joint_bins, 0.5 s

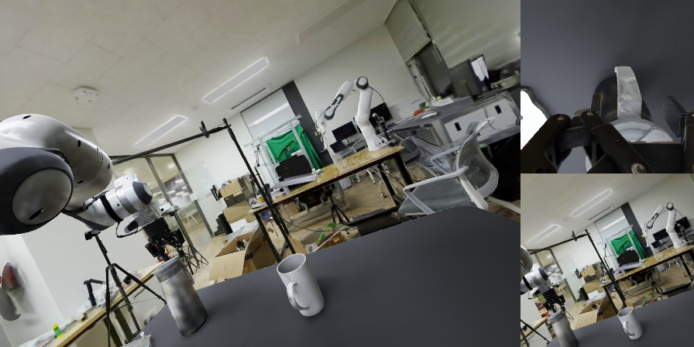R joints 5 65 43 -53 -43 113 -153, 741 351 230, 13 4 -99, 23 -97 -1, 62. Camera 204 -303 375, 94 34 0, 31 -84 -44

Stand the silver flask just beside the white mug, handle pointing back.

126 132 130 126 123 133 130 192
